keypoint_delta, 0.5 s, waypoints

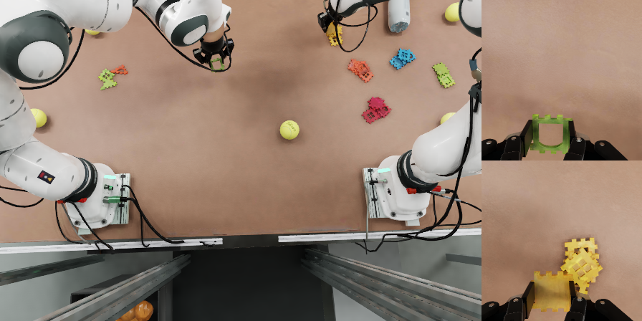R 337 983 744, 3 100 -2, 90 -2 45, 44. L -90 962 582, 1 100 0, 95 -1 31, 44. Camera 1052, 0 97 22, 100 0 0

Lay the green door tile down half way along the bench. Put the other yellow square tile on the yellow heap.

R541528524530500522458502488 L602561510457500489534498513
